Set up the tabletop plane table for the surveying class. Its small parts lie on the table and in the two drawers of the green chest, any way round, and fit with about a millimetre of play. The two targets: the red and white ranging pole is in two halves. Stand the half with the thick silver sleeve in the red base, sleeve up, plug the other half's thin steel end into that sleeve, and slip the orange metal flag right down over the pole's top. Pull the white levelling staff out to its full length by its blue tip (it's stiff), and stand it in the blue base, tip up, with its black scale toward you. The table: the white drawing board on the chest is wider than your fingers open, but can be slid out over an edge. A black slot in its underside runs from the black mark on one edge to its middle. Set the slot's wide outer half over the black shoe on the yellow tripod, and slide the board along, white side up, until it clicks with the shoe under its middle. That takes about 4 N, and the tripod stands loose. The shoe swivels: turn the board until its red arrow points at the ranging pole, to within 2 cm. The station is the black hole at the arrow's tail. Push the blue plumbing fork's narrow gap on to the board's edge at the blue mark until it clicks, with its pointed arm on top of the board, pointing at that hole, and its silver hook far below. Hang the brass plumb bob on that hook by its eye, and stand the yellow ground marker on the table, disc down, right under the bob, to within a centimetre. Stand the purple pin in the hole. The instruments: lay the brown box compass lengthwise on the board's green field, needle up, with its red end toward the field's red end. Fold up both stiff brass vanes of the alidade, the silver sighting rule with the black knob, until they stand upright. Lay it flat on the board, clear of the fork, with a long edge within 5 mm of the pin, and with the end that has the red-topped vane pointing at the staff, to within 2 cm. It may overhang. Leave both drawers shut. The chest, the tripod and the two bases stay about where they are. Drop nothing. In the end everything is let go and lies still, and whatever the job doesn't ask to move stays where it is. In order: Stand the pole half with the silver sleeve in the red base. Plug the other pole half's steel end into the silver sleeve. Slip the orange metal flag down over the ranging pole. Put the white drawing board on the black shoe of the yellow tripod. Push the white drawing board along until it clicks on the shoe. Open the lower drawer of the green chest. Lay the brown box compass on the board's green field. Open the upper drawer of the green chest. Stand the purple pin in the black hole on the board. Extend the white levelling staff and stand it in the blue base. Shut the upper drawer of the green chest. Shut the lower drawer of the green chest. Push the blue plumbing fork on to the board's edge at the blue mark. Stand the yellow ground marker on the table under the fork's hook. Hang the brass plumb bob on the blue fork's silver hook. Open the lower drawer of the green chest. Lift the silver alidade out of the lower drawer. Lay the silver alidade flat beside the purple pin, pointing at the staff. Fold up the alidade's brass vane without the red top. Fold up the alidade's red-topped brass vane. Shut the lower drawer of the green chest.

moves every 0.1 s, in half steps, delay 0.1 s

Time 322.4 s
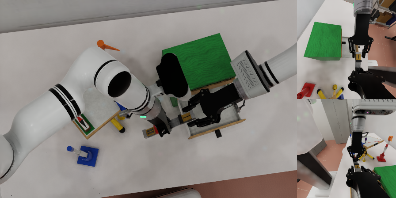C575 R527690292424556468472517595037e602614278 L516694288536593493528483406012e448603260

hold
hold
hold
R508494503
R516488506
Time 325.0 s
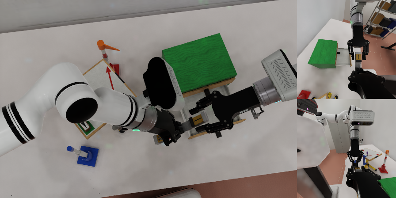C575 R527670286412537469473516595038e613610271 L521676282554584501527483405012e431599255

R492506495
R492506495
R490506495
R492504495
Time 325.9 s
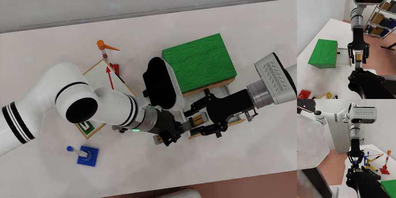C575 R525671285413537469473517595038e613611271 L521676282554584501527483405012e431599255

R500502500500500500462
R500500500500500500475
R500500500500500500477
R500500500500500500477
R500500500500500500477
R498494500
R496490500
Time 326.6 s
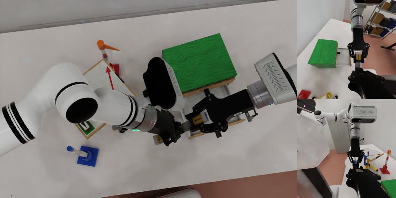C575 R525671284413537469473517595024e613611272 L521676282554584500527483405012e431599255

R494484501
R492480503
R494476503
R496476504
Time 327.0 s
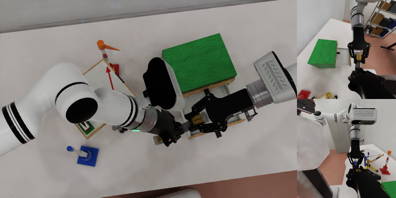C575 R524669284413537469473517595024e614609272 L521676282554584500527483405012e431599255

R499478506
R501478506
R503478506
R505480507
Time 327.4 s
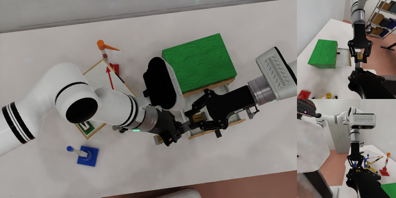C575 R524665285413537469473517595024e614607272 L521676282555584501527483405012e431599255

R507482507
R509482507
R511484507
R513486507
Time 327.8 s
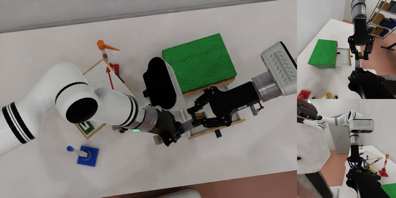C575 R526662286412537469473517595024e615605272 L521676282554584501527483405012e431599255

R512490505
R510492505
R506496503
R504498502
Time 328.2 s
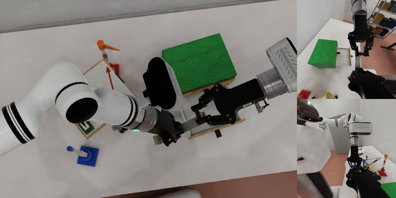C575 R527661287412537469473517595024e615604272 L521676282554584500527483405012e431599255

hold
hold
R502498500500500500515
R502498500500500500515
R502498500500500500512
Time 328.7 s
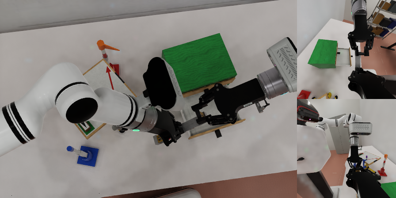C575 R527660287413537468473517595035e615604272 L521676282554584501527483405012e431599255

hold
hold
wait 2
R508496503
R516494506
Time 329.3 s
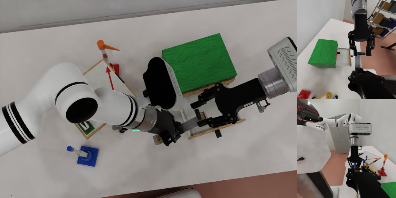C575 R528660287413537468473517595037e615604271 L521676282554584501527483405012e431599255

R525490511
R531486513
R527486513
R521488510
